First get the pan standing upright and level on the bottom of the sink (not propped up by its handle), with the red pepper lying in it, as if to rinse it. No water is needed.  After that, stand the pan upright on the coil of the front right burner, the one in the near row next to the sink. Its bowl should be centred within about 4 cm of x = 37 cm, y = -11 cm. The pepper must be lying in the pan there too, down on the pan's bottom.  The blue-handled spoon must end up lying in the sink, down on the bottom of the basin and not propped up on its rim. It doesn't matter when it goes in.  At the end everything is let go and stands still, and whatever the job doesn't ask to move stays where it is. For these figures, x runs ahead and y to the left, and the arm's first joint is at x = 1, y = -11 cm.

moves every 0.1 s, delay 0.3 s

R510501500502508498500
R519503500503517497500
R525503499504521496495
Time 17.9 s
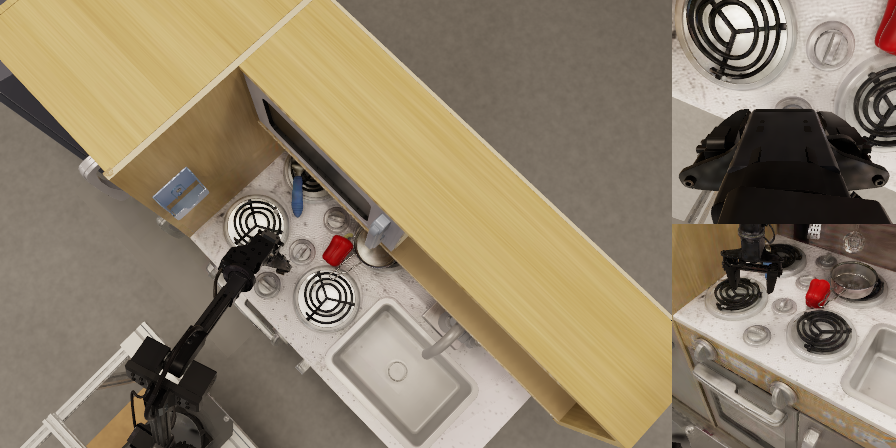C579 R468785283495600506407493535051

R528502498504521496495
R528503498504521496495
R528504498504521495500
R527505498504521495500
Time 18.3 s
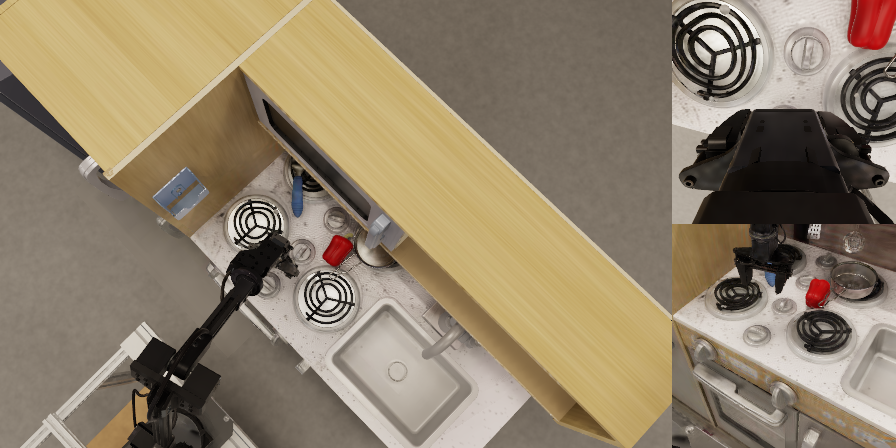C579 R475785283499599511415493553048

R526504498504520496500
R527504498504520496494
R528504498504521496494
R526504498503519496494
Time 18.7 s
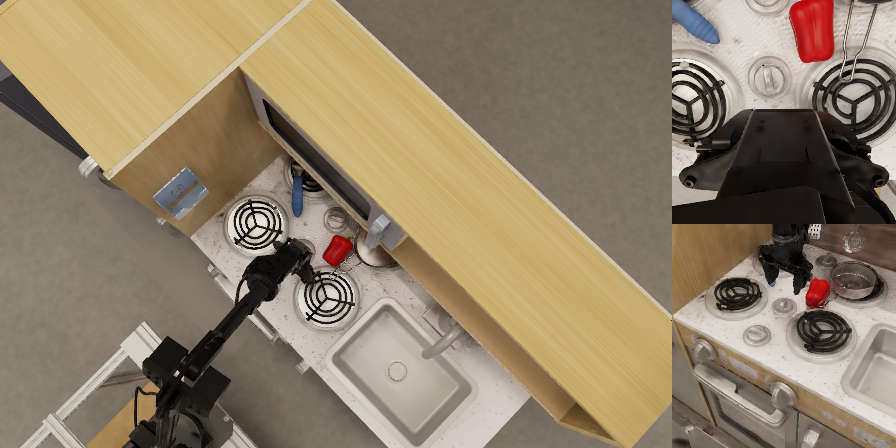C579 R485786283509598516433494574045

R522503499503516496500
R518503499503513497500
R514503499502510497500
R511503500501509498500
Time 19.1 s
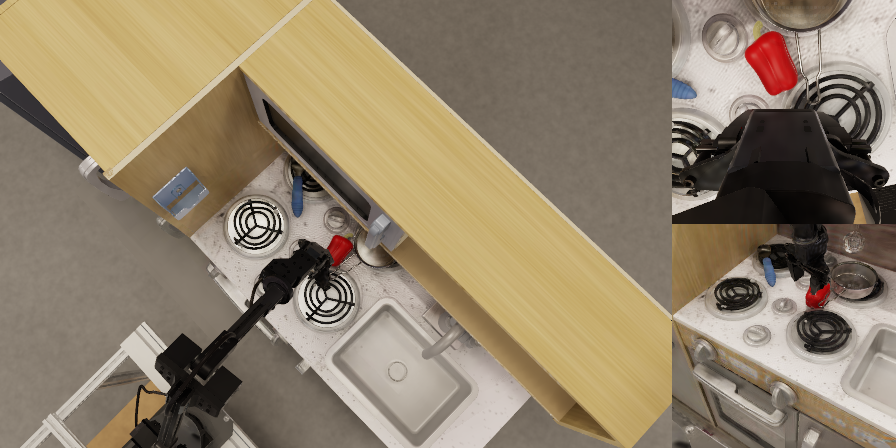C579 R495787282518597517455493589038

R509502500502507498500
R509502500502506498500
R510501500501507498500
R509502499501507499500
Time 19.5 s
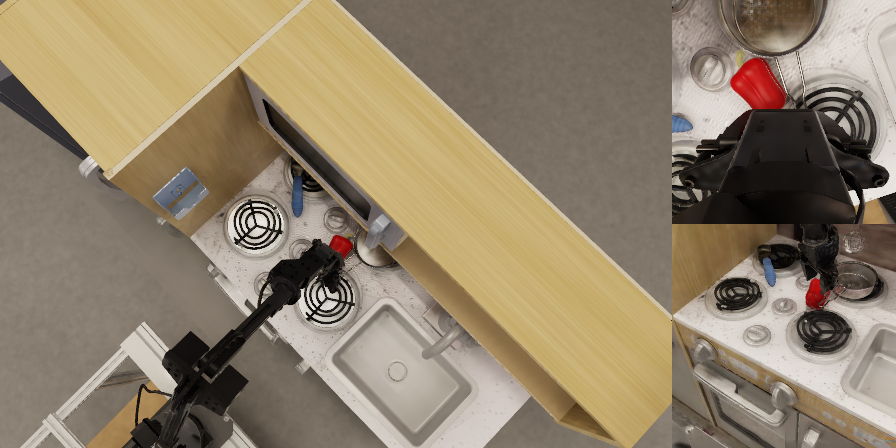C579 R500787282523596516467492594037

R506502500501505499500
R503502499501503499500
R502501500
hold
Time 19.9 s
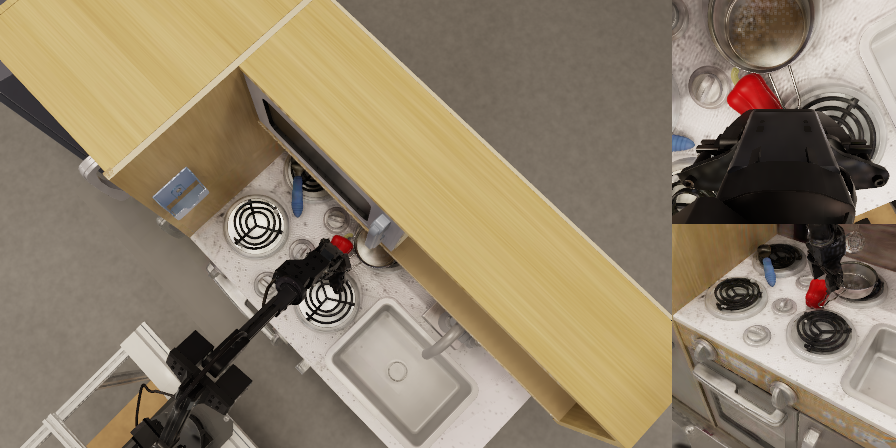C579 R504787282525595516474491596037

hold
hold
hold
hold
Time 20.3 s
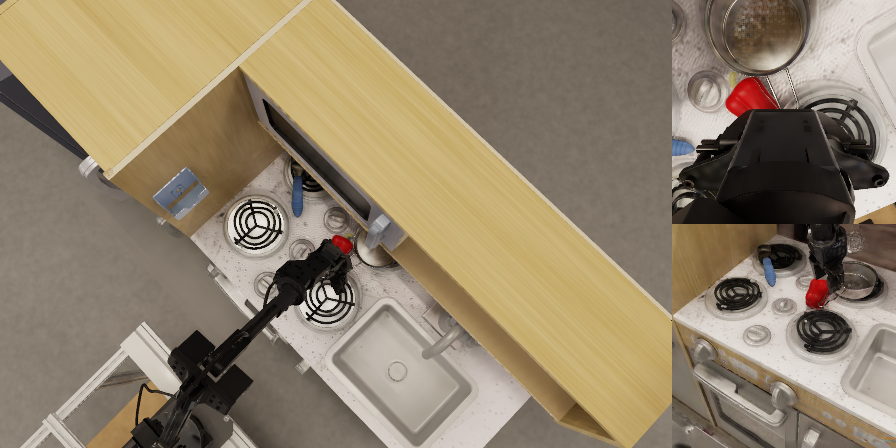C579 R504788282526595516475490596037

hold
R511501500501508499495
R521502499503516497495
R526504498503519496495
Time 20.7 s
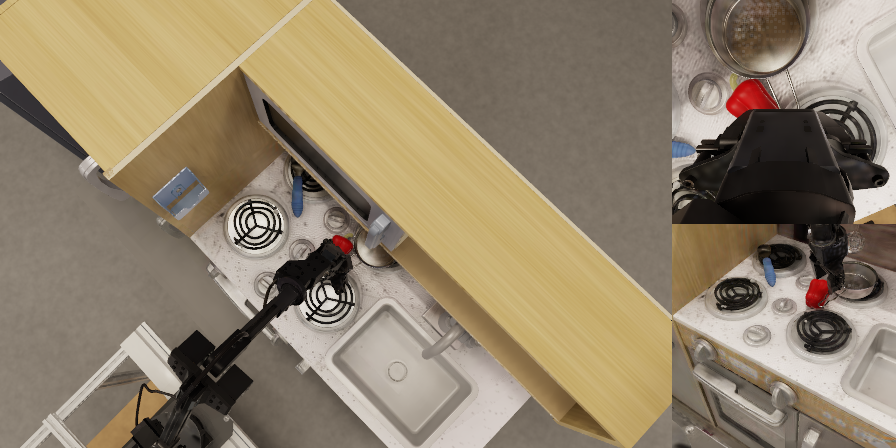C579 R505787282527595517476490596037

R528505496503519497500
R527511498503517497500
R526517498503515497500
R518522499501508499500
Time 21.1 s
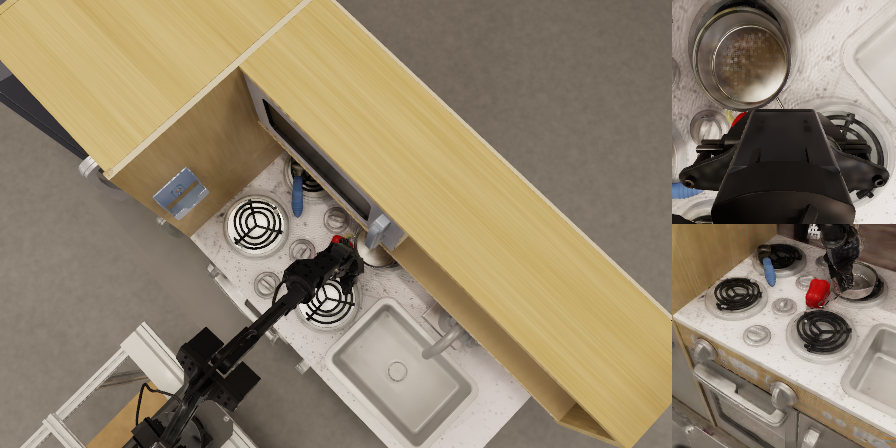C579 R512788282534593514497487599031

R511524500
R507520500
R505515501
R503508500500500500470
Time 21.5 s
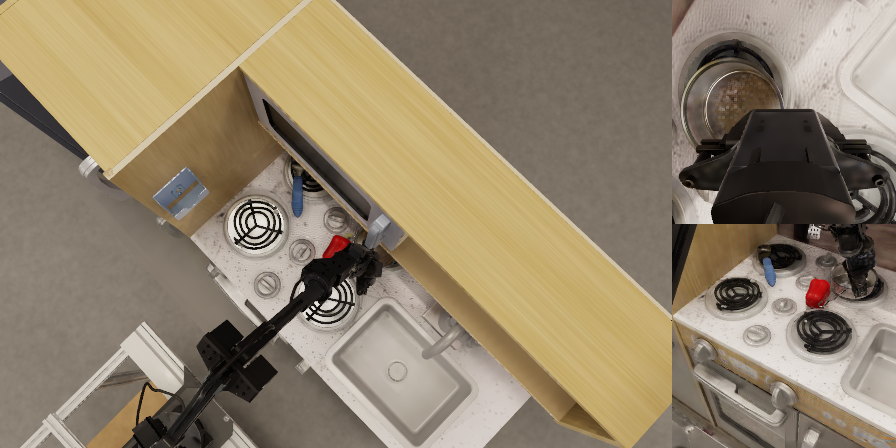C579 R521794282539591511512483598031

R502503500500500500470
R501500500500500500483
R500500500500500500494
R500500500500500500494
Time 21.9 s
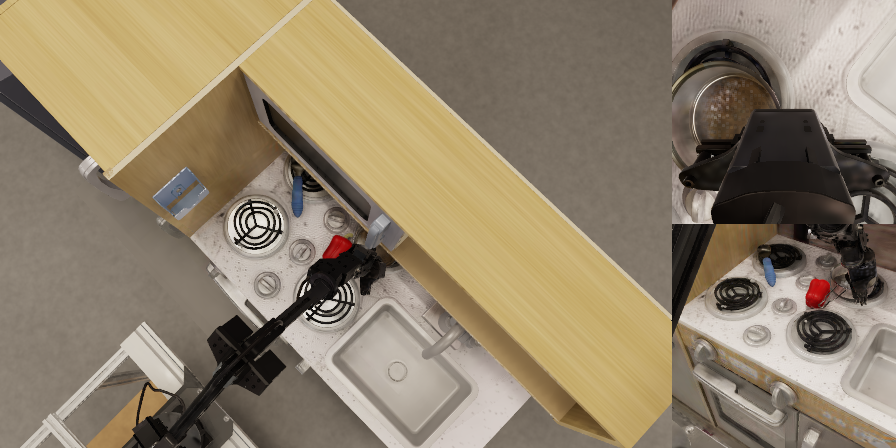C579 R523799282539592511513483598012

R500500500500500500494
R499492491
R496485483
R495479481
R497473487
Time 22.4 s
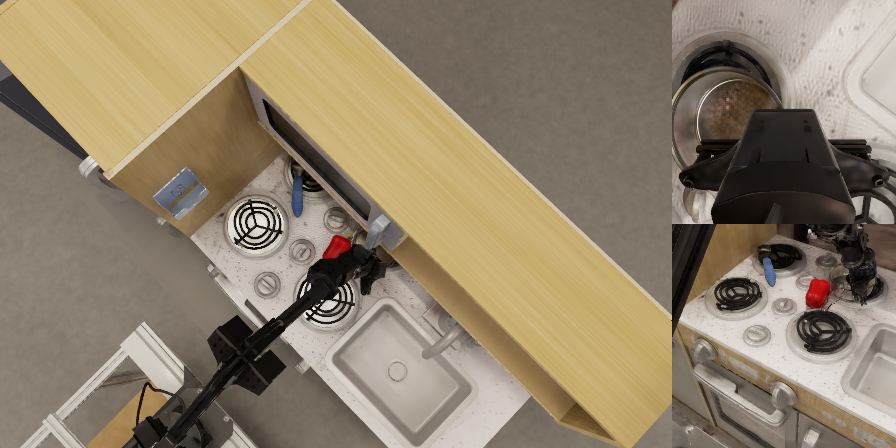C579 R523799282539592511513483598007

R498476493
R497481497
R497490499
R499495500
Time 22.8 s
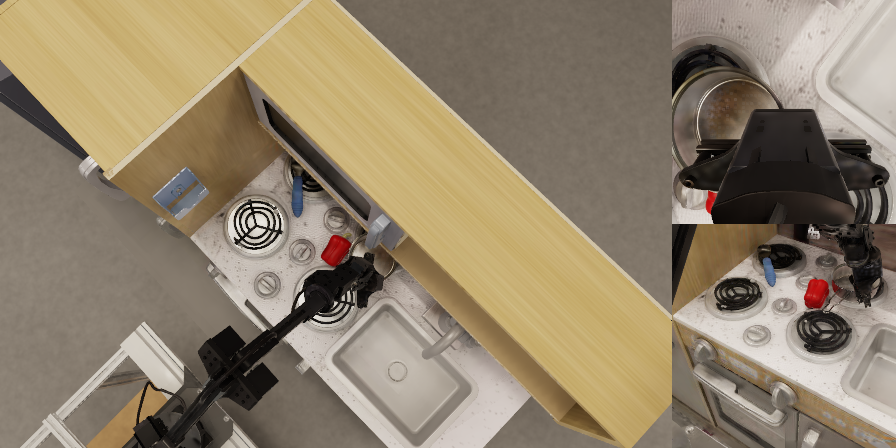C579 R521793275539592509514484598007

R499496500
R499497500
R499497500
R499497500
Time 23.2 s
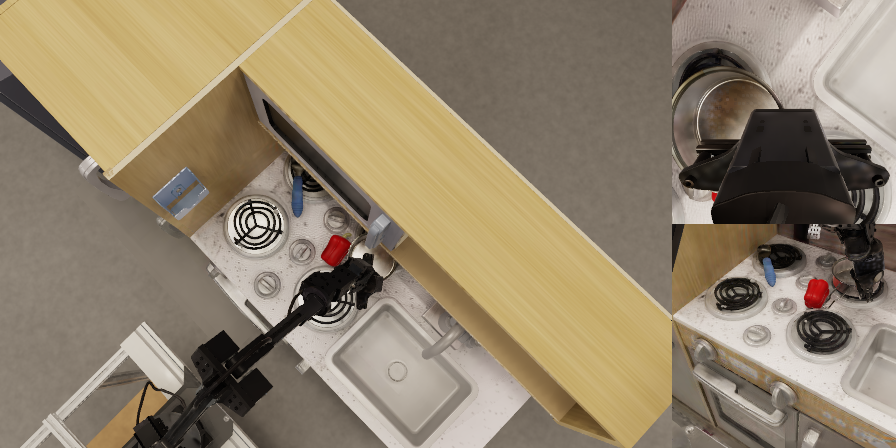C579 R521790275539591510513483598007

R500498500
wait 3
R500500492500508500494
R501501482500517500494
R502501477499520500494
R504501476499519500494
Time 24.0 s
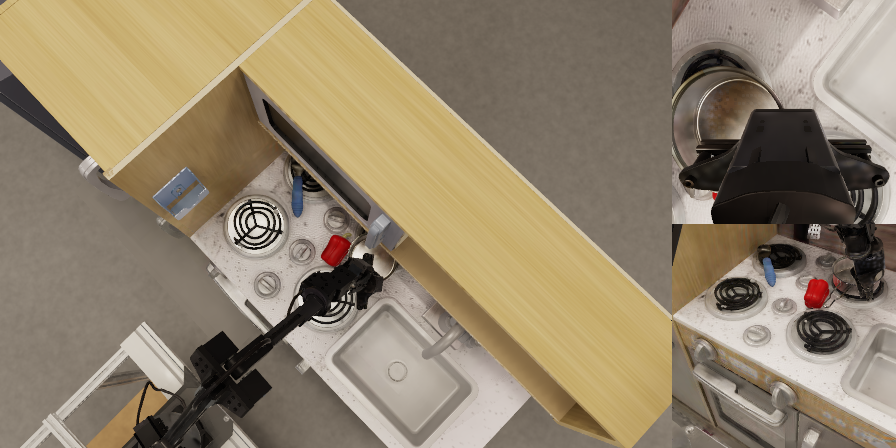C579 R521790275540591510515483597007

R504501476499519500494
R503502475499520500494
R503501476499520500494
R504501476499520500494
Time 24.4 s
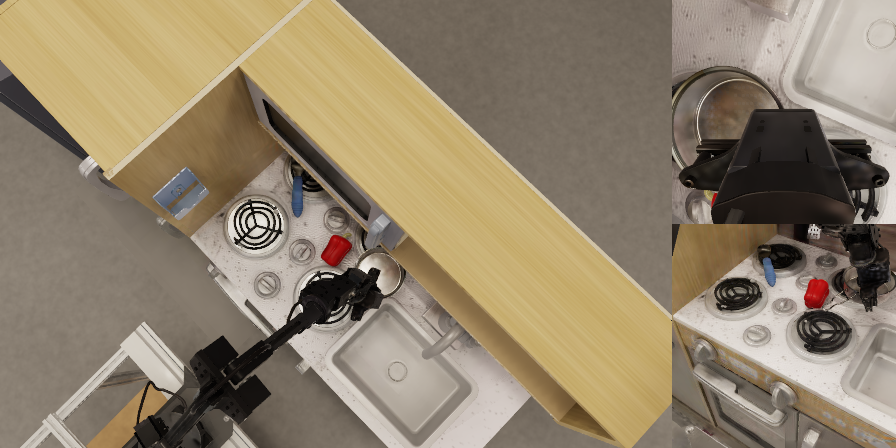C579 R522790266540592500540482590007

R504501476499520500494
R504501475499520500494
R503501474499520500494
R504501475498520499494
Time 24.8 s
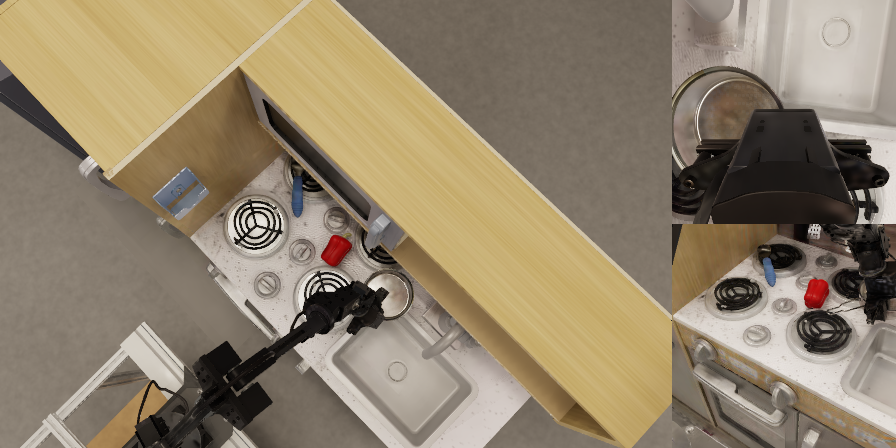C579 R522791257538592489565482574007

R503501475498520499494
R503501475499520500494
R503502475499520500494
R503502474499520500494
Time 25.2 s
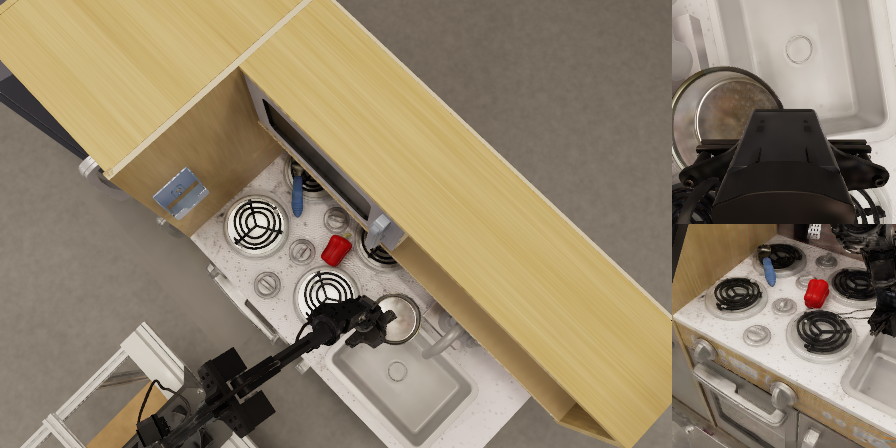C579 R523791248533592478583482553007

R503503475499520501494
R503505475499521501494
R504512475499521500494
R505517475500521500494
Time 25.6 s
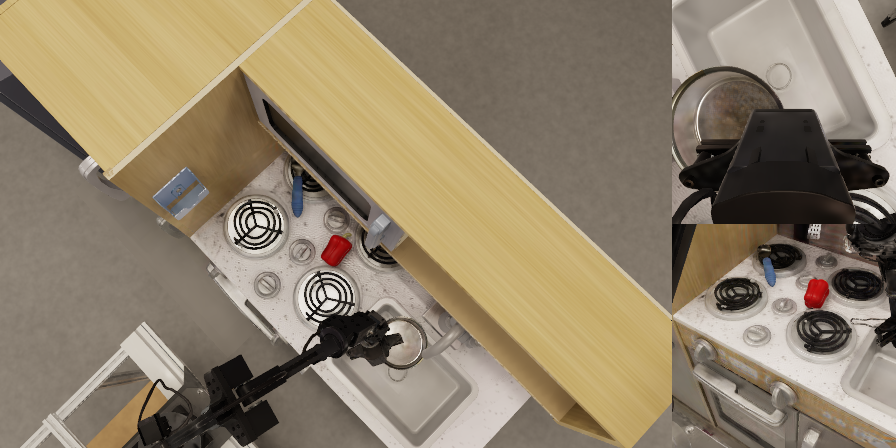C579 R524791238526592470594482529007

R505528481500516501494
R506536486499512501494
R505540492499507502494
R504537496499503502494
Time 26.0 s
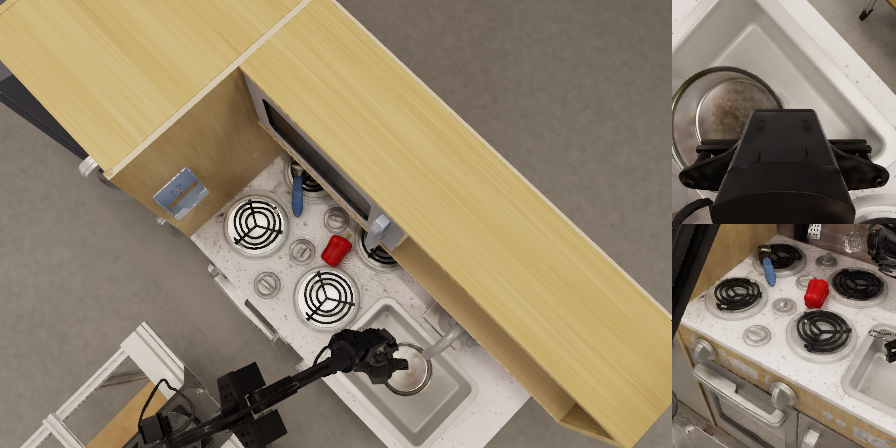C579 R526795229518591463598482503007

R503528498
R502523499
R503520499500501499494
R502518499
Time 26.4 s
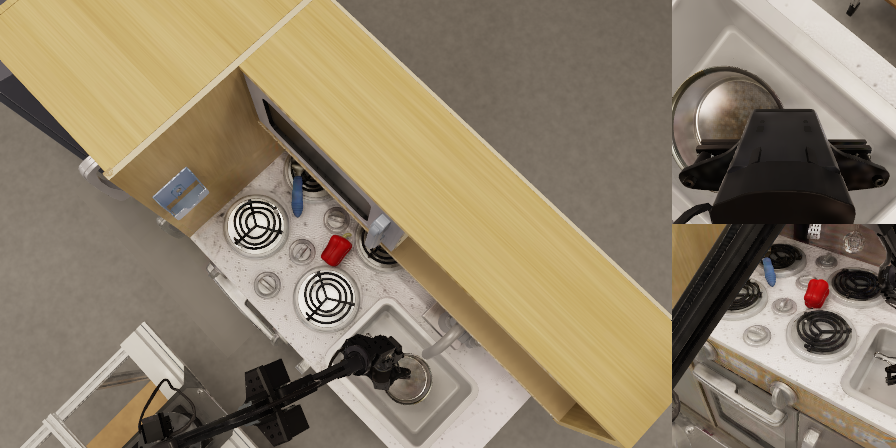C579 R527808226511591461599485493007

R501516498
R502512499
R502510499
R501510499
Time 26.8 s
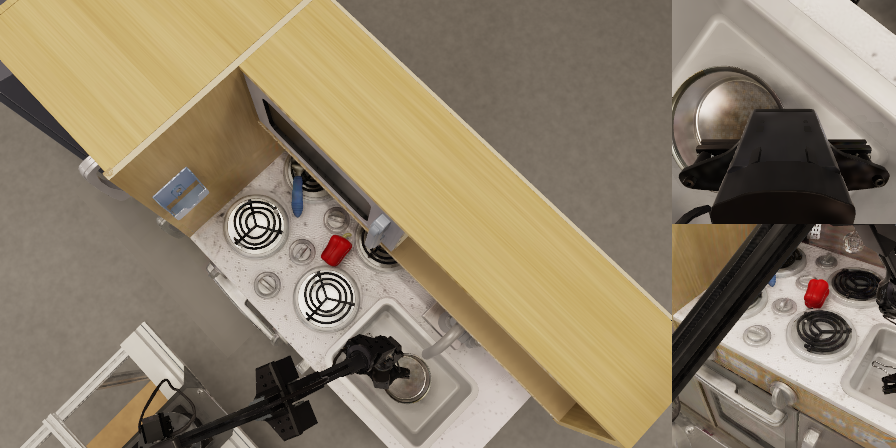C579 R527814226511592462598484492007

R501510500
R501510500
R501510500
R501507499499500500522
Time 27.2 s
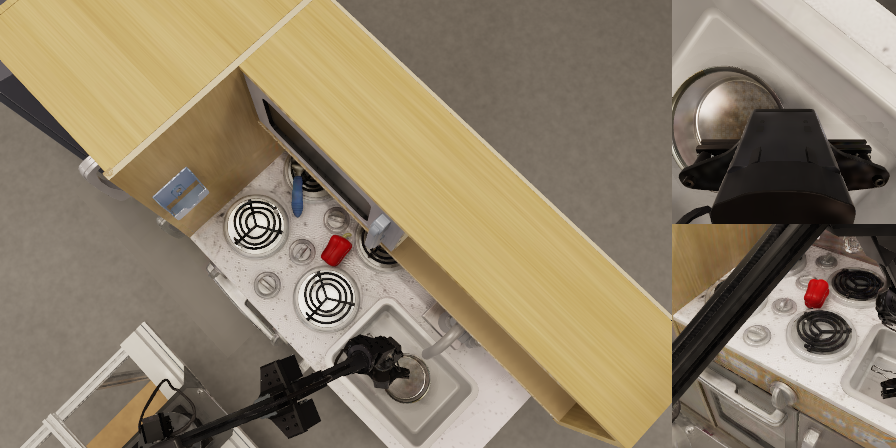C579 R527817226511592461598484492007

R501504499500500500522
R502502499500500500516
R501502499
hold
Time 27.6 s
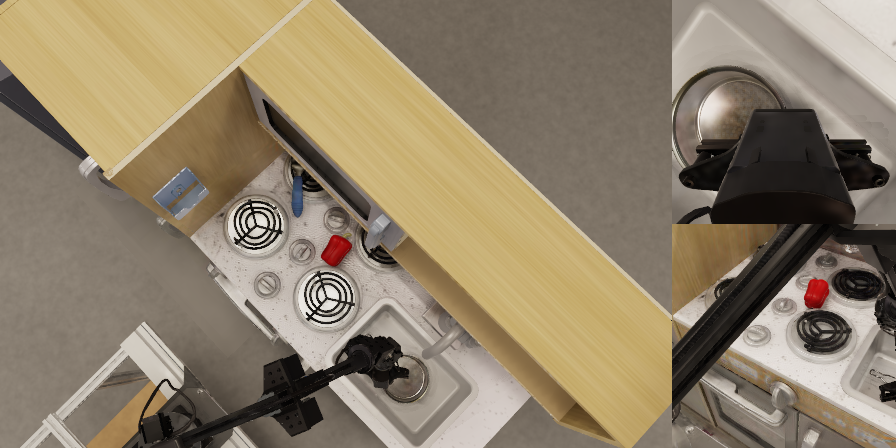C579 R527820226511592461598484492018

R499503500
R499502499
hold
hold
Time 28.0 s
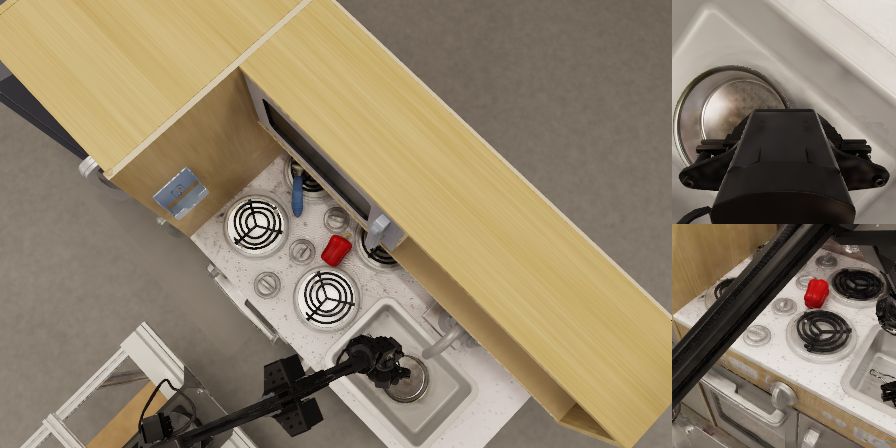C579 R528820226512592462598484491027

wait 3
R499487505
R497474511
R496460510500495500500
R496449507500491499500
R493448507500487500500
R493451507501484500500
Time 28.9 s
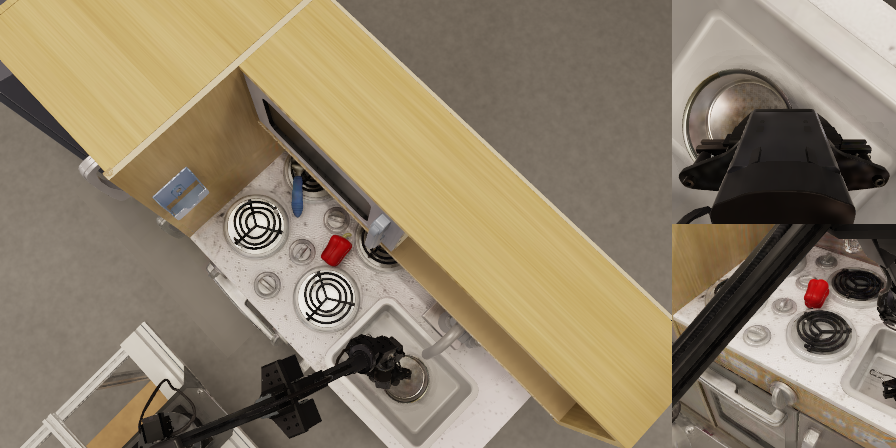C579 R528815226512591461598484492027

R492464511501482500500
R492475515500481500500
R491484518499480501507
R491488520500479502507
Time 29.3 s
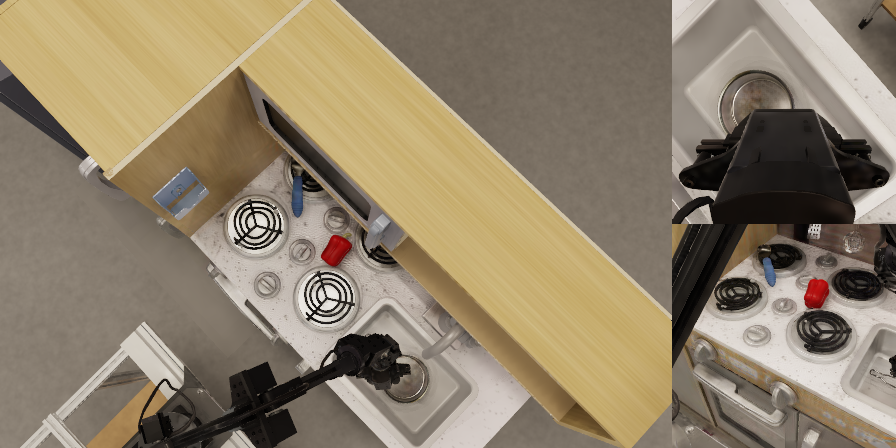C579 R526797227519591463598484512027

R492492521500479501507
R492494521500480500500
R491496521500479501505
R492497522499478501500
